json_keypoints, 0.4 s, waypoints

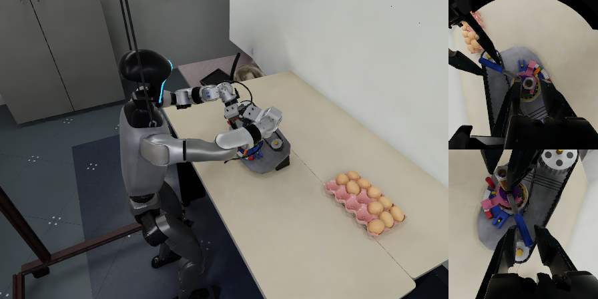R 398 -49 154, 18 55 -82, 77 44 47, 27. L 337 3 136, 18 -58 -79, -85 31 -42, 30. Camera -68 -805 863, 28 68 -67, 93 -38 0
{"right": {"points": [376.4, -114.9, 252.0, 379.9, -59.2, 143.3, 415.5, -38.6, 165.0]}, "left": {"points": [315.0, 73.2, 231.0, 315.3, 11.2, 125.3, 357.8, -4.4, 146.3]}}

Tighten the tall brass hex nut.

{"right": {"points": [376.3, -114.7, 252.0, 379.3, -59.4, 142.9, 416.0, -38.2, 165.2]}, "left": {"points": [316.3, 74.6, 233.5, 317.1, 11.2, 128.5, 360.3, -4.1, 150.3]}}
